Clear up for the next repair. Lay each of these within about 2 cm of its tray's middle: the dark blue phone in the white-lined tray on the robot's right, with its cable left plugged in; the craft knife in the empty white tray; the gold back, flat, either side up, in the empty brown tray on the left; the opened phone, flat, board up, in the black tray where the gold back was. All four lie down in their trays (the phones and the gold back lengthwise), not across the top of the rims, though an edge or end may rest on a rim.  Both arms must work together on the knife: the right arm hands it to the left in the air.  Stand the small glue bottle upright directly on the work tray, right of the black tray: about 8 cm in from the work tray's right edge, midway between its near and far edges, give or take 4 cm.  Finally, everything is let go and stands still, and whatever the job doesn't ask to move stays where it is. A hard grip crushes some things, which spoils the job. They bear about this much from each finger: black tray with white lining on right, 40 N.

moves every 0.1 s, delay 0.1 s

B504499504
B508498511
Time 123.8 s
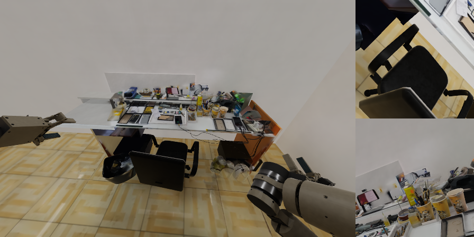C536 R613595315501474596593536509076e568602281 L388581338501560580573445541076e331561268 E500536

B512497516
B515496518
B516495520
B517495521
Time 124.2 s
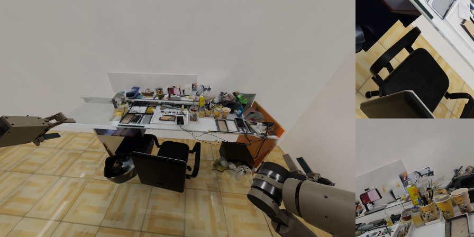C537 R610595318500474596593536510076e566603284 L385581339500560580572445541076e329561268 E500536

B517495521
B517495521
B516495521
B516495521
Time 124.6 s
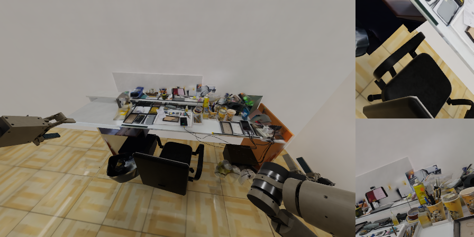C536 R610592319500474596593536510076e566599284 L385577339500560580572445542076e329558268 E500536

B516495521
B516495521
B516495521
B516495521
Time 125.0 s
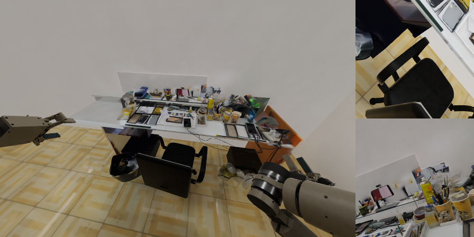C536 R612592321500474596593536510076e568599286 L387578341500560580572445542076e331558271 E500536

B516495521
B516495521
B516495521
B516496521
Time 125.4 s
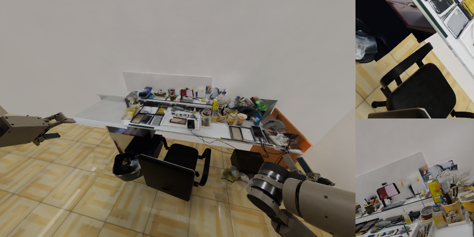C536 R607595323500474596593536510076e563602288 L382580343500560580572445542076e326561272 E500536

B516496521
B516495521
B516495521
B516495521
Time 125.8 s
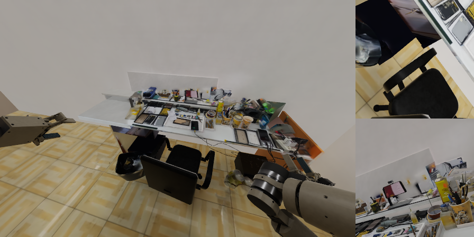C536 R612595325498474596592536511076e568603290 L387581342499560580572445543076e332561271 E500536

B516495521
B516495521
B516495521
B516495521
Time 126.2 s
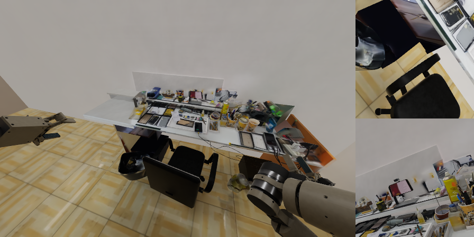C536 R610590322500474596593536510076e566598287 L385576342500560580572445542076e329556271 E500536

B516495521
B516495521
B516495521
B516495521
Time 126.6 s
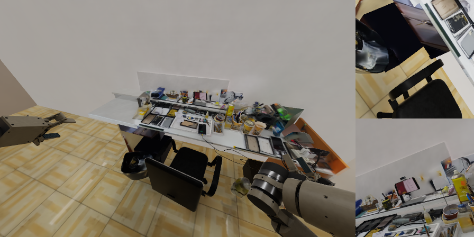C535 R610591323499474596593536511076e566598288 L385577342499560580572445542076e329557271 E500536

B516495521
B516495521
B516495521
B516495521
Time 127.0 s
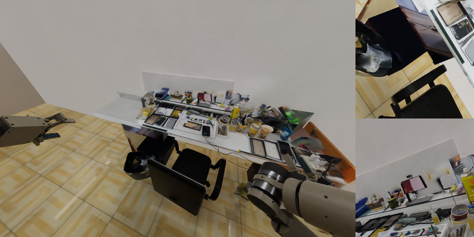C535 R614592323499474596593536511076e570599287 L388578341499560580572445542076e333558270 E500536

B516495521
B516496521
B516496521
B516496521
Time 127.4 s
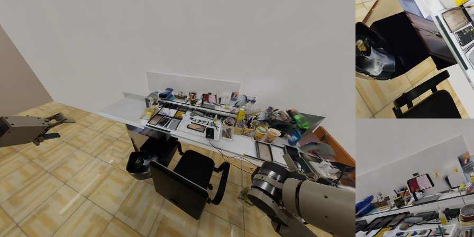C536 R613589322500474596593536510076e569596287 L388575341500560580572445542076e332555270 E500536

B517496521
B517497521
B517497521
B517497521
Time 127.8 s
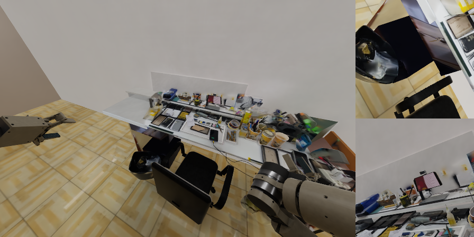C536 R611594323499474596593536510076e567601288 L386580342500560580572445542076e330560271 E500536

B516497521
B516497521
B516497521
B517497521
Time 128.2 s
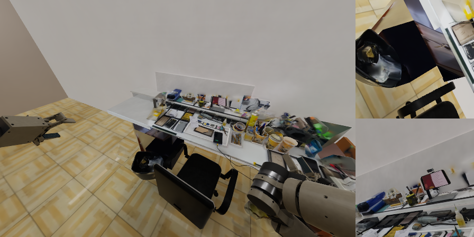C536 R615592324500474596593536510076e571599289 L390578344500560580572445542076e334558274 E500536

B517496521
B517496521
B517496521
B517497521
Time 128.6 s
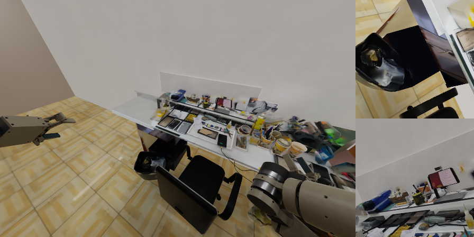C535 R613594324500474596593536510076e569601289 L388580344500560580572445542076e332560274 E500536

B517497521
B516497521
B516497521
B516497521
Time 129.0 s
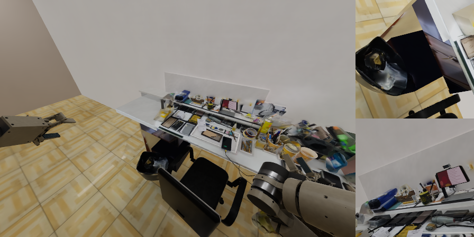C536 R616593323499474596593536511076e572600288 L391579342500560580572445542076e335559271 E500536

B517496521
B517496521
B517496521
B517496521
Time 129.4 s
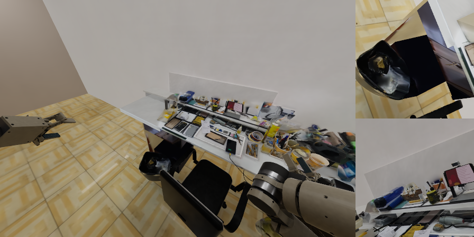C536 R609592322500474596593536510076e565600287 L384578341500560580572445542076e328558270 E500536

B516497521
B516497521
B516497521
B517497521
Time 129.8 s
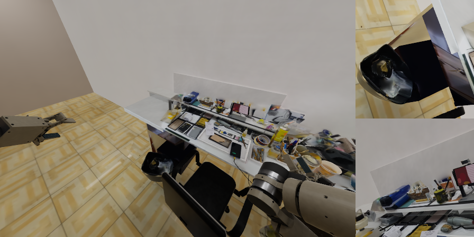C535 R608592324498474596592536512076e564599288 L383578340499560580572445543076e328558269 E500536

B517496521
B517496521
B517496521
B517496521
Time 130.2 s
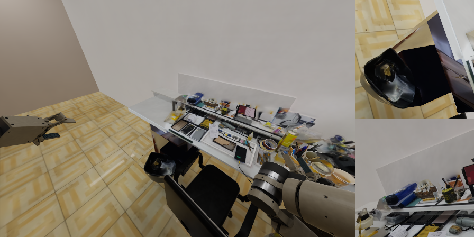C536 R610593324500474596593536510076e566601289 L385579343500560580572445542076e329559272 E500536

B517497521
B516497521
B516497521
B516496521
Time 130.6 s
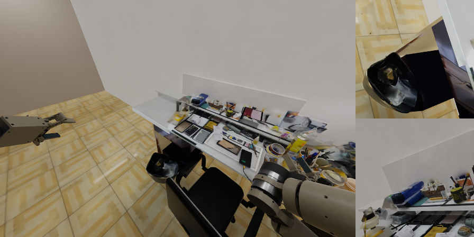C535 R612595324500474596593536510076e568603289 L387581343500560580572445542076e331561273 E500536

B517496521
B517496521
B517496521
B517496521
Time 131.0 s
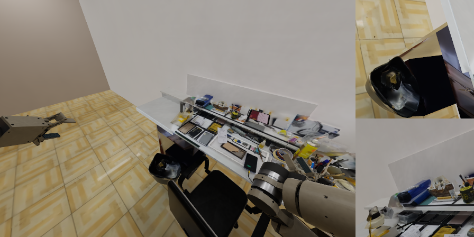C536 R609591320500474596593536510076e565598285 L384576340500560580572445542076e328557269 E500536

B512497515
B508498509
hold
hold
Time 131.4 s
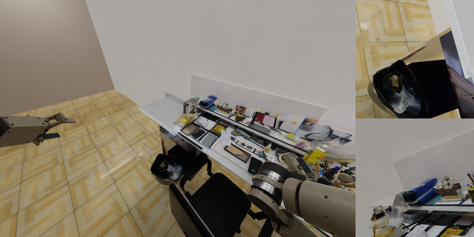C535 R613594322500474596593536510076e568601287 L388580343500560580573445541076e331560273 E500536

hold
hold
E228536
E228536
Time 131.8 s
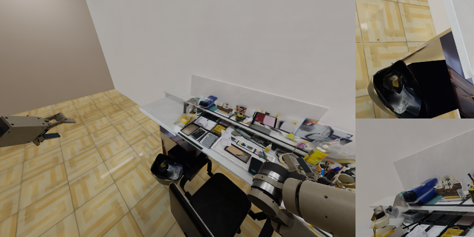C535 R613594322500474596593536510076e568601287 L388580343500560580573445541076e331560273 E494537

E275513
E346501
E417500
E479500
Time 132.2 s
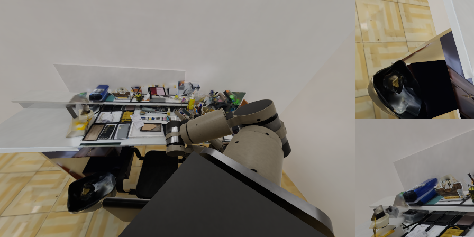C541 R508591375426474562552536578076e506599318 L348577215439560551514445582076e366557126 E450543

hold
hold
R501500501e500500500
R502500504499501501500e500499500
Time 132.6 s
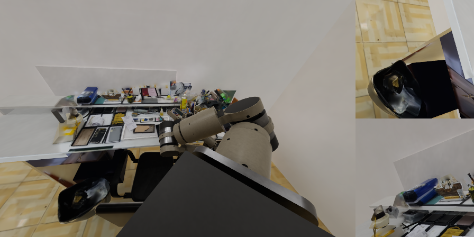C540 R500593378421473555545536582076e503600321 L354578205435560546507445583076e380559118 E446543

R503500509498503502500e499497501
R505499513497504504500e498497501
R508498516497504505500e499497502
R510498520496505505500e499497502
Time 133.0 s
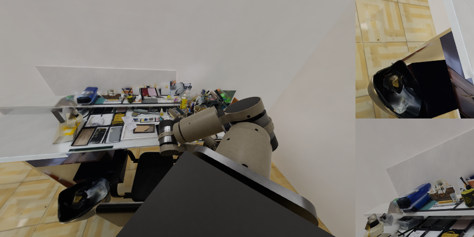C540 R502592382425472560547541578076e502599322 L354578205435560546507445583076e380559118 E446543

R511499524495507506500e497495502
R513500526494507508500e497493502
R515500528493507510500e497494503
R517500530493508510500e496492503
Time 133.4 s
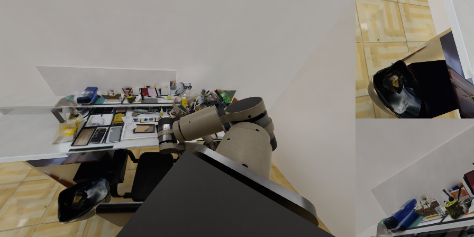C540 R507592394435470570550553568076e501597323 L354578205435560546507445583076e380559118 E446543

R519502531492509511500e496491503
R520504532492510513500e496490502
R521505533491510514500e496490503
R522508533490509514500e496490504
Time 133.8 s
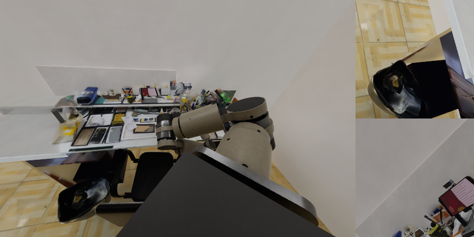C540 R516594408453470583547571552076e499593324 L354578205435560546507445583076e380559118 E446543

R523511532490510515500e497490504
R523513531489510517500e496488503
R521516531489510518500e496488503
R520519529489510518500e496488503
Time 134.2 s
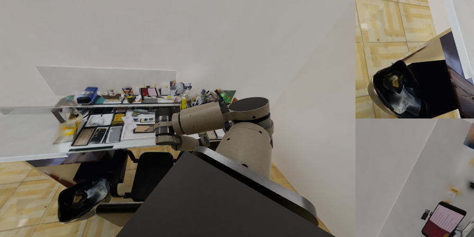C540 R527600423474477594534589531076e498588325 L354578205435560546507445583076e380559118 E446543

R519521526488510519500e497488503
R517524524488510519500e497487503
R514527522488509520500e497487504
R511529520487510520500e497486503
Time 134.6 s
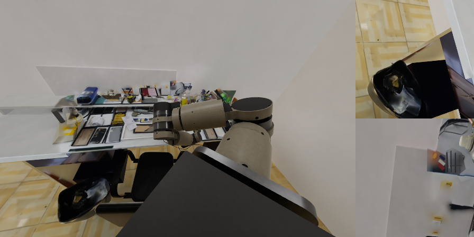C540 R535612435494492600509599509076e496582326 L354578205435560546507445583076e380559118 E446543

R507531517487510520500e497485502
R502532513487509520500e498486503
R498532510487509520500e498485502
R494532507487509520500e498485502
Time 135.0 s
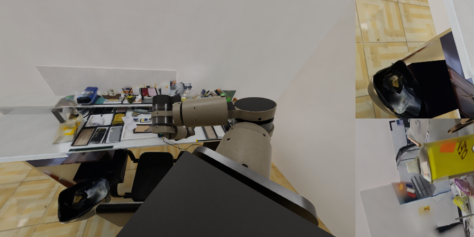C540 R538627441509515598477597488076e495575328 L354578205435560546507445583076e380559118 E446543

R490532503486509519500e498485502
R485530500486509519500e499484501
R481528497486509518500e499485501
R479526494486508517500e499485501
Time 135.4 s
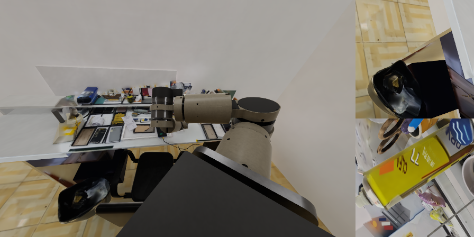C540 R533642442515541590447580472076e494568328 L354578205435560546507445583076e380559118 E446543

R476523491487508517500e500486502
R475520488486508516500e500486501
R472516486486507514500e500485501
R473515483486507513500e500487499
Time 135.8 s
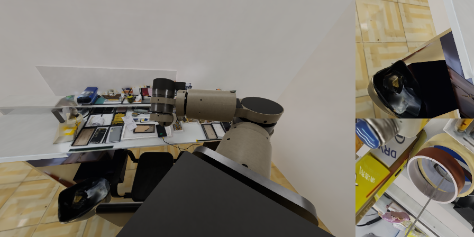C540 R522652436512564576426557464076e494561329 L354578205435560546507445583076e380559118 E446543

R470509482487506512500e501487500
R471506480487506511500e501487500
R473504479486506510500e501488500
R474500479487506509500e501488500
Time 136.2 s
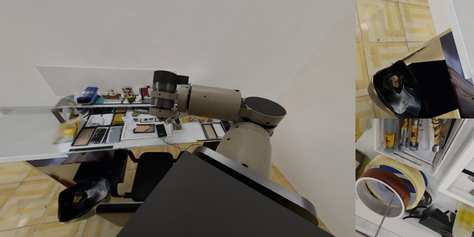C540 R509657426506581558414534462076e494556329 L354578205435560546507445583076e380559118 E446543

R475498478488505508500e501488500
R478496477488504507500e502489500
R480494478489505506500e502490499
R482493479490504504500e502490499
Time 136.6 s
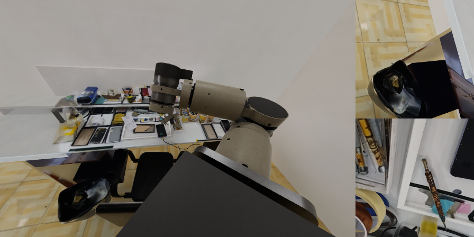C540 R498656415500591540408516464076e495550328 L354578205435560546507445583076e380559118 E446543

R484492480491503504500e502491499
R486491481492504504500e501492499
R488491483492503502500e501493499
R490492484493502502500e501494500
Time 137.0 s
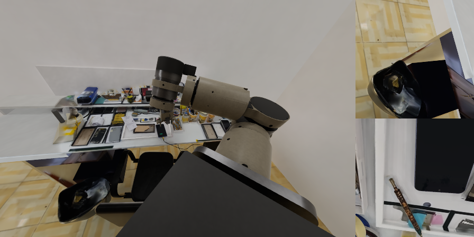C540 R491653406497596527405506468076e496547328 L354578205435560546507445583076e380559118 E446543

R492493487494502502500e501495499
R493493489495502501500e501496500
R496494492497502501500e501496499
R497497494498501501500e500498500
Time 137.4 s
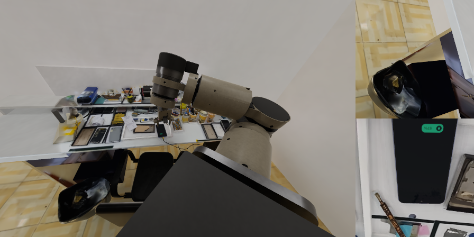C540 R488649400495598518405501470076e496544328 L354578205435560546507445583076e380559118 E446543

R498498497e500499500
Re500500501
hold
hold
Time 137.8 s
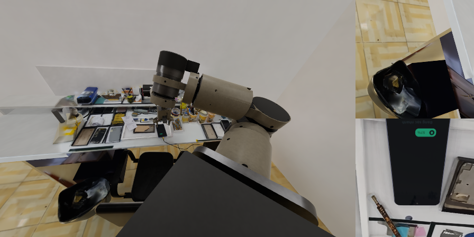C540 R487648399495598517404500470076e496544327 L354578205435560546507445583076e380559118 E446543

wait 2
R499508503
R498514506502500501500
R497524510505500501500
R495533513506500501500
R495535513507500502500e498515510
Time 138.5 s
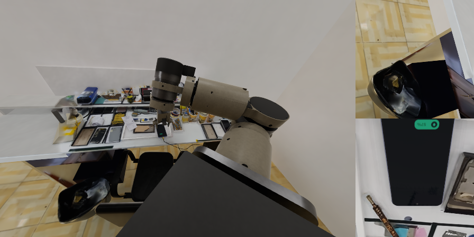C540 R486657403493597523404500471076e495549329 L354578205435560546507445583076e380559118 E446543

R495535513507500502500e499515511
R496527508504500501500
R498518506503500501500
R499509503
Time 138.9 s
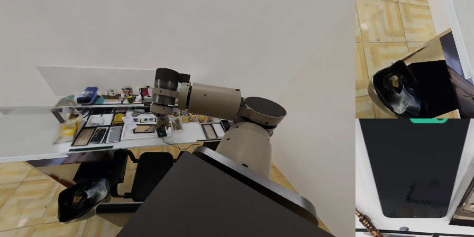C540 R483670408490594532404500471076e495556332 L354578205435560546507445583076e380559118 E446543

R501503500
hold
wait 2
R499505501
R498510503
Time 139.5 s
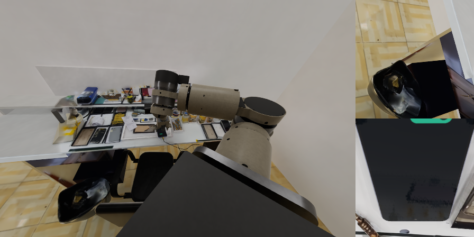C540 R483671409490594532404500471076e495558332 L354578205435560546507445583076e380559118 E446543

R499513504
R499515504
R500513503
R500511502e501503509
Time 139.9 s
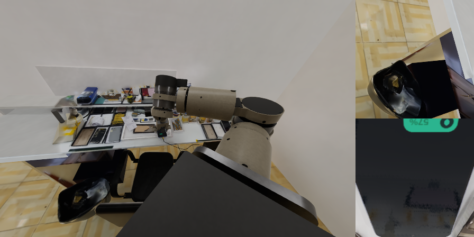C540 R482677410490594532404500470076e495562335 L354578205435560546507445583076e380559118 E446543

R500506501e501500507
hold
hold
hold
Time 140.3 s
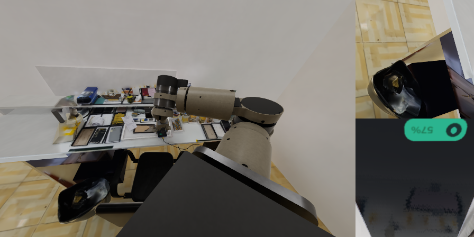C540 R482679410490594532404500471076e495562336 L354578205435560546507445583076e380559118 E446543

R500500500500500499482
R500500500500500499482
R500501500500500500487
R500501500500500500488
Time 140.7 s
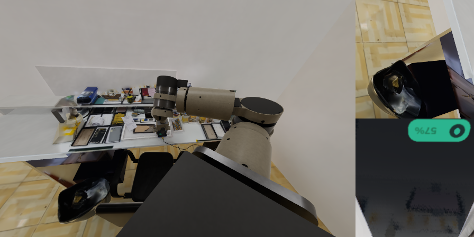C540 R482679410490594532404500471070e495563336 L354578205435560546507445583076e380559118 E446543

R500500500500500500488
hold
hold
hold
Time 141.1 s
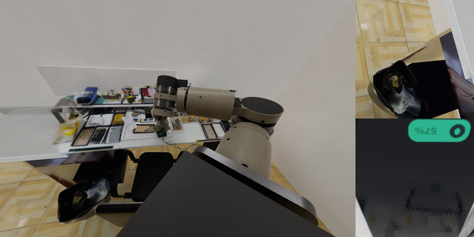C540 R482679411490594533405500470071e495562336 L354578205435560546507445583076e380559118 E446543

hold
hold
R500494498
R501487497
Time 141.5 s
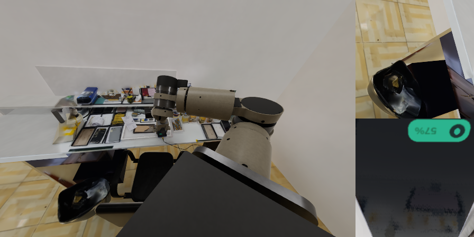C540 R483679410490594533404500471071e495561336 L354578205435560546507445583076e380559118 E446543

R503474495
R505463494
R525472499499501500490
R545483503499502500490e511464523
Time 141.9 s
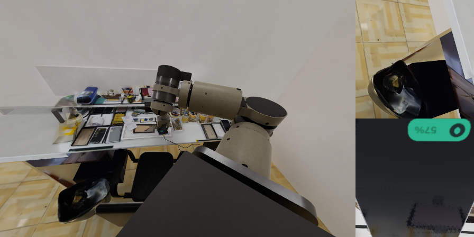C540 R483667406491594532404500472070e493552330 L350577204435560547508445583076e375557117 E446543

R556491506498503500490e517466536
R562498507497503500490
R566499508498504500490
R566499508498504500490
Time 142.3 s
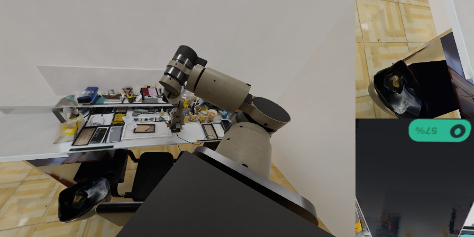C540 R511663408493595530403500475070e501538347 L350577204435560547508445583076e375557117 E446543

R566499509498504500490
R566498509498504500490
R566498508498504500490
R567499508499504500490
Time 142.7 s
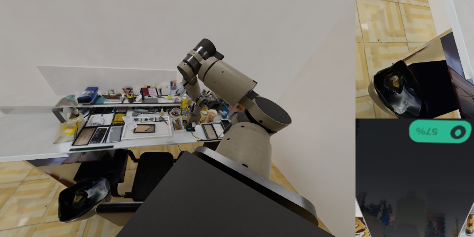C540 R541662412494596527402500480071e516534366 L350577204435560547508445583076e375557117 E446543

R567499509499504499490
R567499509498504499490e538511529
R567500508498503500490
R568500508498503499490
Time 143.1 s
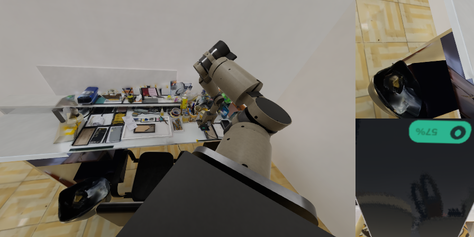C540 R570662416496597524401500485071e534537380 L350577204435560547508445583076e375557117 E446543

R565499507498503499490
R563499507498503500490
R552504506
R542509504499502499490
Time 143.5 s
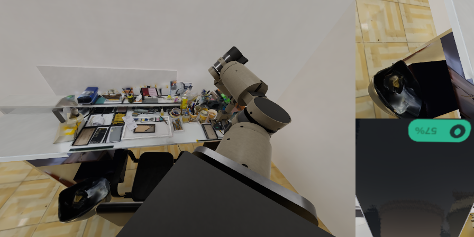C540 R598662419497598522401499489071e553542388 L350577204435560547509445583076e375557117 E446543

R526518502
R513526501
R506519500
R503511499
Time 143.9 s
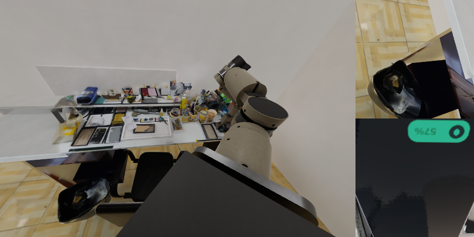C540 R607670420498598521400500491071e562550392 L350577204435560547508445583076e375557117 E446543

R501509500
R500508500
R500505500
hold
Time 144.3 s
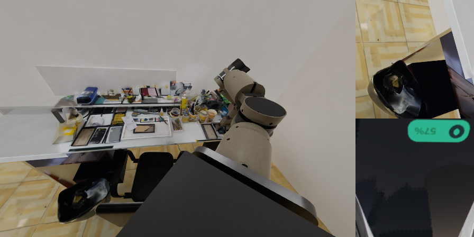C540 R608674420498598521400500491071e563553392 L350577204435560547508445583076e375557117 E446543

hold
hold
R500500501500500500514
R500500501500500500506
